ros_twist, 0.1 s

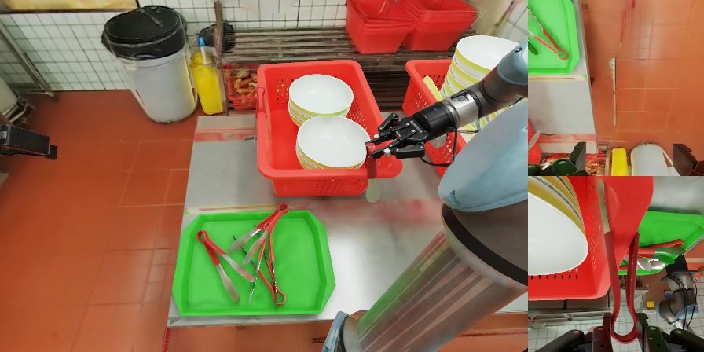R 498 -297 278, -18 88 -44, -98 -17 6, 29. L 374 363 424, 49 -1 -87, 0 100 -1, 88. Camera 77 -17 745, 60 -2 -80, -3 -100 0

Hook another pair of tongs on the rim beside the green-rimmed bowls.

right_twist: {linear: {x: 0.004, y: 0.002, z: -0.001}, angular: {x: 0.00, y: 0.00, z: 0.00}}
right_gripper: {position: 0.000}
left_twist: {linear: {x: 0.000, y: 0.000, z: 0.000}, angular: {x: 0.00, y: 0.00, z: 0.00}}
left_gripper: {position: 0.088}
